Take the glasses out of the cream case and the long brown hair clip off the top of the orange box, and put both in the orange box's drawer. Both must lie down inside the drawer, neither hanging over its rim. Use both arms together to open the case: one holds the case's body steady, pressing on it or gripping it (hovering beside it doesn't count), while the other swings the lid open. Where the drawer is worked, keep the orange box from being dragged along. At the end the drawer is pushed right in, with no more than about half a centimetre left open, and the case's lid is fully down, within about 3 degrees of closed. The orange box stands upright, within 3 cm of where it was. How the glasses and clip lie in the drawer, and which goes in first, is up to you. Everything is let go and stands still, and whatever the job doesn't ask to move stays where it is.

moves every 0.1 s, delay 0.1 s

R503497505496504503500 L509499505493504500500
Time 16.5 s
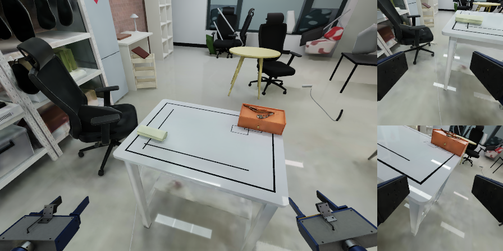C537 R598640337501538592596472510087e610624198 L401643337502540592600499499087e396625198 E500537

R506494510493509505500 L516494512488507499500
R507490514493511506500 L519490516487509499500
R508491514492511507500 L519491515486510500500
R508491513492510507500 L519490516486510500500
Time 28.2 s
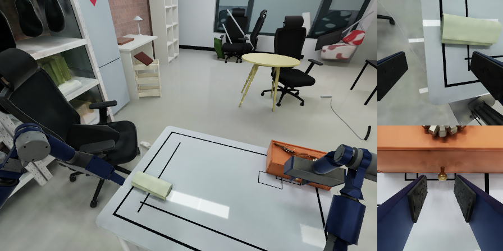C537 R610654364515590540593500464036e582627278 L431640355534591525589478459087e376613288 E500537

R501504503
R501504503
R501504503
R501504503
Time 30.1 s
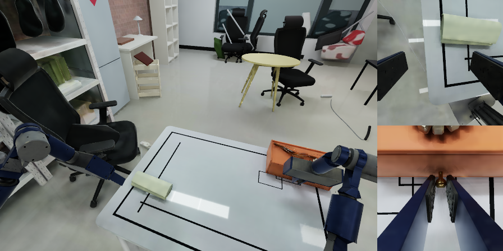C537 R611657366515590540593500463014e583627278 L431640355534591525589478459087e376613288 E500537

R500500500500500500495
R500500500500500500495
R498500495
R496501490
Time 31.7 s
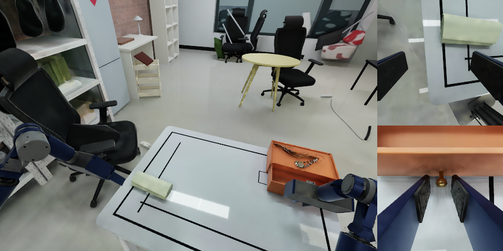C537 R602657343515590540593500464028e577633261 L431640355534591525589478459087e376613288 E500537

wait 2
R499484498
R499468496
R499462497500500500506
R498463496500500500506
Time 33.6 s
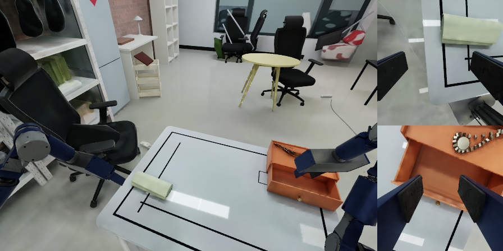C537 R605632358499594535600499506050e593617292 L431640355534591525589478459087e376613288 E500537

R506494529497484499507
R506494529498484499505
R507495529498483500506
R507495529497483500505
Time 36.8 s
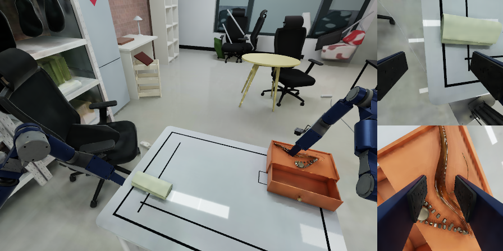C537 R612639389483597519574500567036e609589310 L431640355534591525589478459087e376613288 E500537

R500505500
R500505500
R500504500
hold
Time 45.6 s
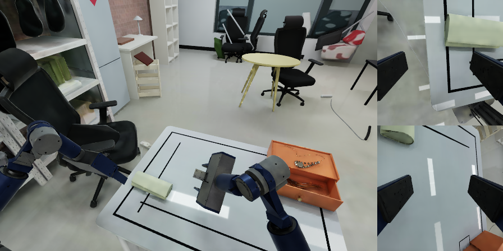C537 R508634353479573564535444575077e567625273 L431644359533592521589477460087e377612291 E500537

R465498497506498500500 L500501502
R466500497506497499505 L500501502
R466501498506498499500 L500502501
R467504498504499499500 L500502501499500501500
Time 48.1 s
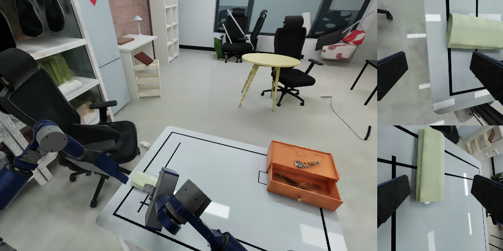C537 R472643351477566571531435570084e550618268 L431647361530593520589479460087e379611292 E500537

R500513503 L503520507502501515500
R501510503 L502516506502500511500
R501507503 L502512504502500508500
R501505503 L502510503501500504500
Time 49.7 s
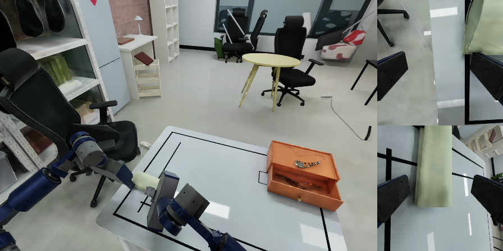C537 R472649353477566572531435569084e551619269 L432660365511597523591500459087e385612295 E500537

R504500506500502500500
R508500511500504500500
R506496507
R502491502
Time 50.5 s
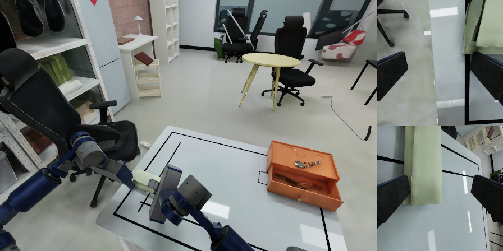C537 R475644358480566572533435568084e551617271 L432660365511597523591500459087e385612294 E500537

R506484512
R507485514
R508488516
R508490517
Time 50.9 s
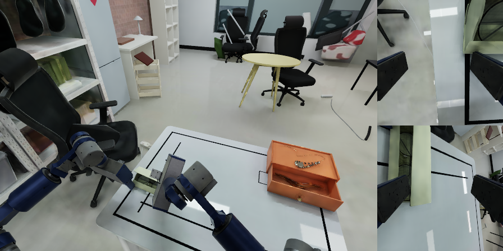C537 R477637364480566572534435568084e551615275 L432660365511597523591500459087e385612294 E500537

R508494516
R507496515
R501498506494499504495
R495499498488499508495
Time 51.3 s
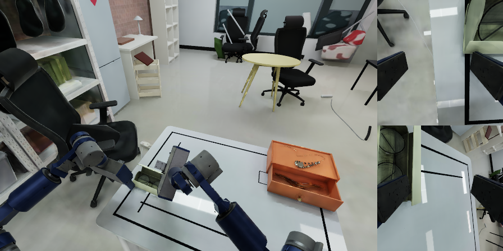C537 R480636369478568570535438571082e551613278 L432660365511597523591500459087e385612294 E500537

R493499496487499508489
R493498495487499508489
R489501494487499509489
R485503493487499509489
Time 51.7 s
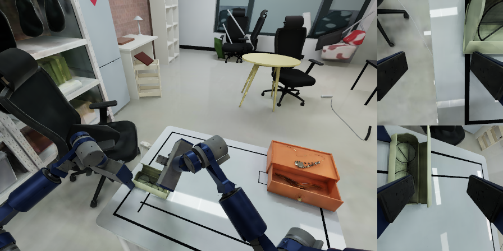C537 R477636367469576557540455580071e549610281 L432660365511597523591500459087e385612294 E500537

R483504492486499508489
R482504492487500508489
R482504493488500508489
R485504494490499507489
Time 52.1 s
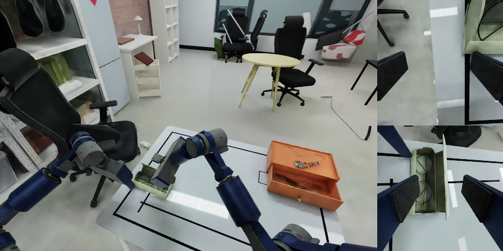C537 R470639364458582540544480588053e544605283 L432660365511597523591500459087e385612294 E500537

R488502496492499505490
R494501498496500502493
R495500498497500502490
R494502497496500503492
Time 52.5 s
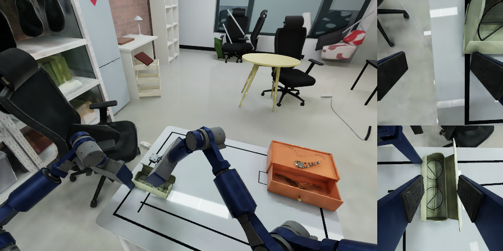C537 R466639362454582533544489589040e542602284 L432660365511597523591500459087e385612294 E500537

R494502497496500503500
R495501498496500502500
R495501498497500502500
R495501498497500502500
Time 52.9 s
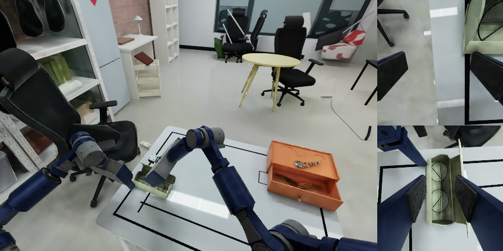C537 R464640361451582528544496589038e542601285 L432660365511597523591500459087e385612294 E500537

R495501498497499502500
R497500499
hold
hold
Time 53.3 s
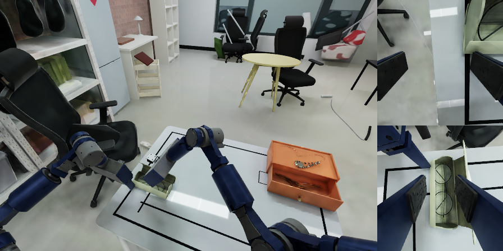C537 R463640361449582526544499590038e541599286 L432660365511597523591500459087e385612294 E500537

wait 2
R497510504499500500495
R494520509499500500495
R494522509500500500489
R496518507500501500489
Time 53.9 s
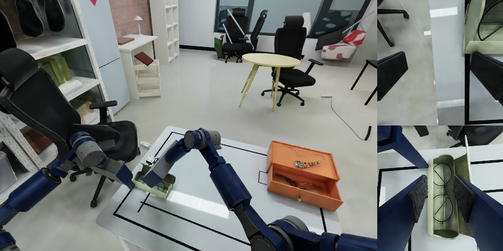C537 R460646363449582525543500590029e541598287 L432660365511597523591500459087e385612294 E500537

R497514505500501500489
R498511504500500500491
R499510502500500500495
R500509501
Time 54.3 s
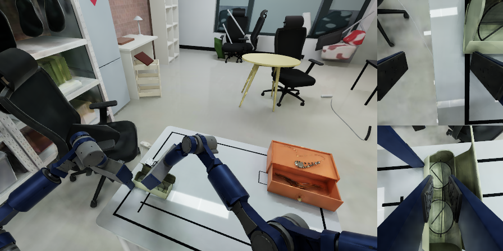C537 R459651365449582525544500590019e541597288 L432660365511597523591500459087e385612294 E500537

R500505500
R500504500
R500505500
R500505500
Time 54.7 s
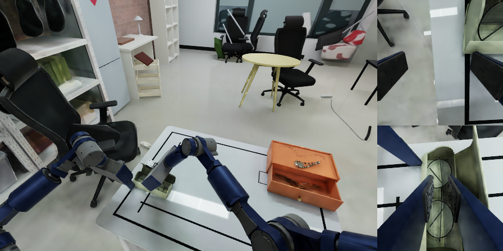C537 R459653365449582526544499590018e542597288 L432660365511597523591500459087e385612294 E500537

R500505500
R500505500
R500504500
R501503500
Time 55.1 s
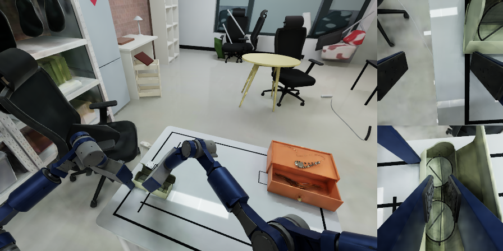C537 R459655365449582526544499590018e542598288 L432660365511597523591500459087e385612294 E500537

hold
hold
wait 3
R501501500
R501501500500500500495
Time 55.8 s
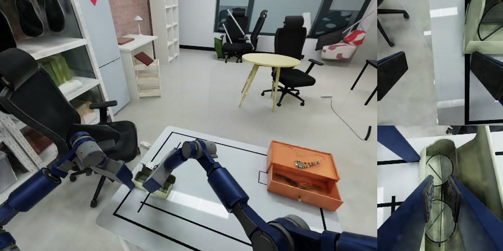C537 R459656365449582525544500590018e542598288 L432660365511597523591500459087e385612294 E500537

R501500500500500500495
R500500500500500500493
R500501500500500500494
R500500500500500500495
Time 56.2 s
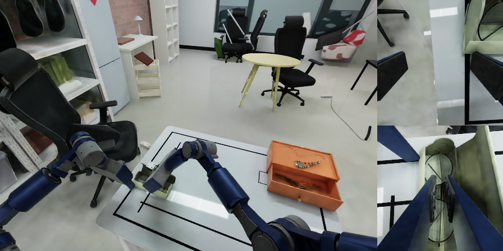C537 R459656365449582525544500590008e542598288 L432660365511597523591500459087e385612294 E500537

R501500500500500500495
hold
hold
hold
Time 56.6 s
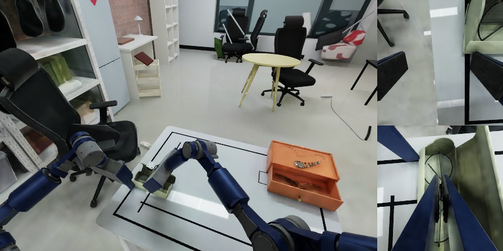C537 R460656365449582525544500590003e542598288 L432660365511597523591500459087e385612294 E500537

hold
R501499502500500500506
R502497505
R502496506
R502495506
R501491502
R500488499
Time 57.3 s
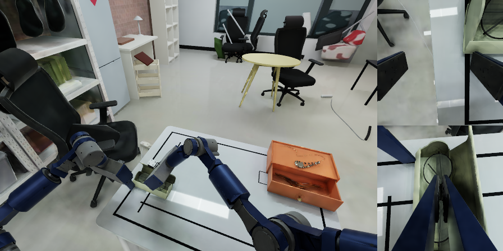C537 R461654367449582525544500590003e542597289 L432660365511597523591500459087e385612294 E500537

R498482495
R497478492
R496471492
R496466493
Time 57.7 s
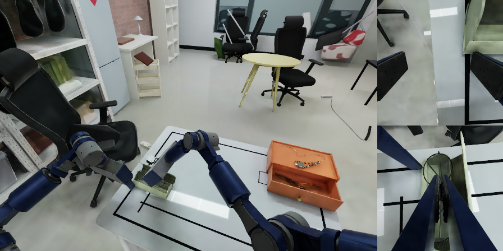C537 R460645365449582525544500590003e541596289 L432660365511597523591500459087e385612294 E500537

R498479496
R499494499
hold
hold
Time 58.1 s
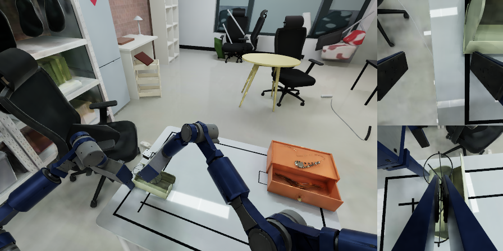C537 R459639364448582526544500590003e540595288 L432660365511597523591500459087e385612294 E500537

hold
hold
R514496499
R528493498 L500499500
R533493498 L500498500
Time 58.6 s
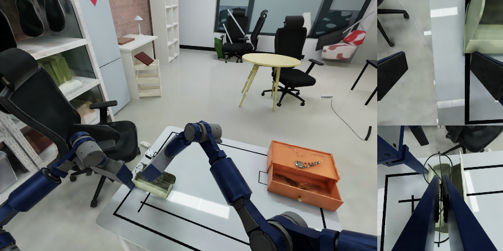C537 R465637364449582526545500590003e542598288 L432660365511597523591500459087e385612294 E500537

R532493498 L499498500
R532494498 L499498499
R533495498 L500498499
R534497498 L500496499
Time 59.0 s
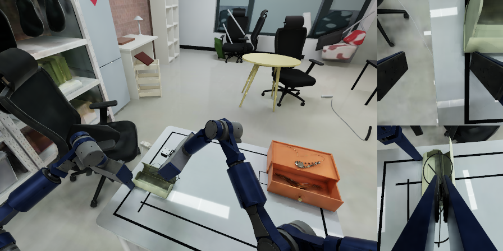C537 R478635362449582526544499590003e547604287 L432660365511597523591500459087e385612295 E500537

R533498498500499500500 L499494498
R533499498 L499492497
R534500498499499501500 L498492497
R534501498 L498492497
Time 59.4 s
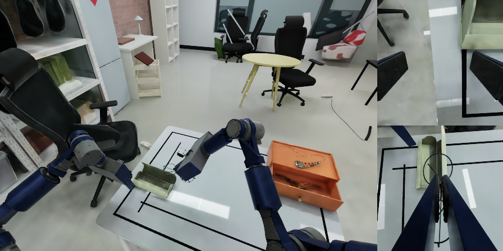C537 R492634361448582524543500590003e554610287 L432657363511597523591500459087e385612295 E500537

R534500499 L499492497
R534500498 L499490498
R534500498 L499488499
R533501498499499500500 L500487500
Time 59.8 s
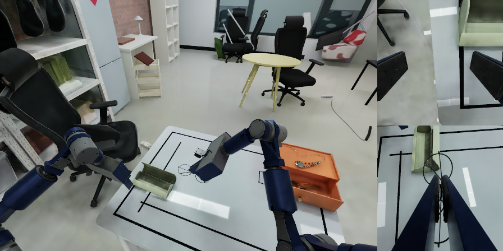C537 R506634361448582524543501590003e561613287 L432653362511597522591500459087e385611296 E500537

R533500498 L500486500
R534500498 L500485500
R534500498 L500485501
R534500498499499500500 L501487502
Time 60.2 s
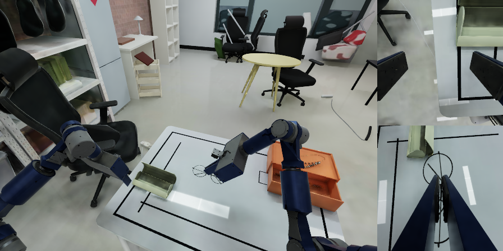C537 R520634360447582523542502591003e569616288 L431647362510597522591500459087e385609298 E500537

R534500499 L502489502
R534501499 L503492503
R533500498 L504493505
R533500498499499501500 L504493505
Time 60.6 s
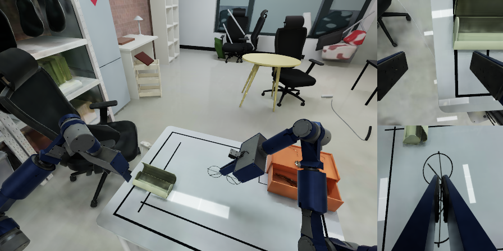C537 R534634359447582522541503591003e576617289 L433644364511597523591500459087e386607300 E500537

R534500498 L504493505
R534500498 L504494505
R534500498 L504494505
R534500498 L504496505
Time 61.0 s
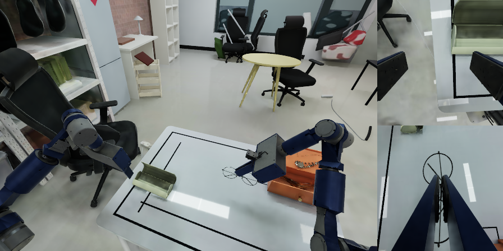C537 R549634358446582520540504592003e585618290 L434641366511597523591500459087e388605302 E500537

R534500498499499500500 L505497506
R534500498e527498502 L505497506
R534500498e527498501 L505497506
R534500498 L505497506
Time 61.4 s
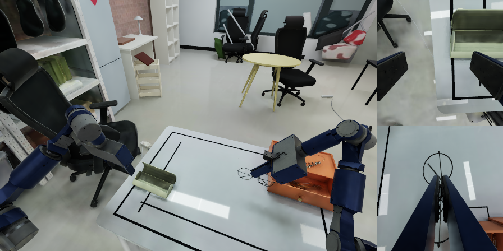C537 R563634357446582519539504592003e594618291 L436640368510597522591500459087e390603304 E500537

R533500498499499500500 L506497506
R534500498 L506497507
R534500498 L505497507
R534500498 L505497506
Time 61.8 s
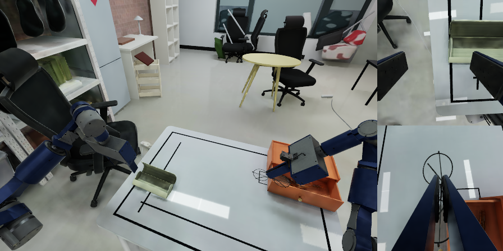C537 R577635356446582518538505592003e604617291 L438639371511597522591499459087e393601306 E500537

R534500498499499500500 L505497506
R534500498 L506497507
R534499498 L506497507
R534499498 L506497506
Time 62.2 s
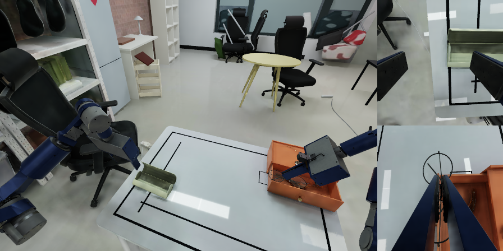C537 R591635355445582517537506593003e613614290 L440638374511597522591499459087e395599308 E500537

R534499498500500501500 L505497506
R519500499 L503498504
R516500499 L503498503
R520500499499499500500 L504498504
